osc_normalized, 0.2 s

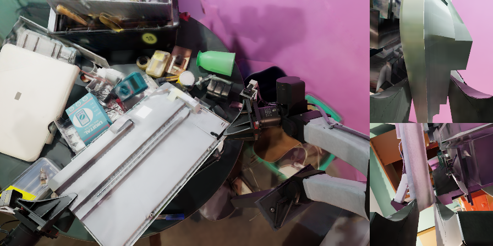R 247 -197 142, 46 87 -19, -34 -3 -94, 18. L 301 218 174, 45 -87 -20, 23 -10 97, 43. Camera 150 7 764, 28 -18 -94, -53 -85 1

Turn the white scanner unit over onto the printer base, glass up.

[-0.055, 0.005, 0.010, -0.011, 0.005, -0.036, 1.00, -0.002, 0.003, -0.003, 0.002, 0.008, -0.034, 1.00]
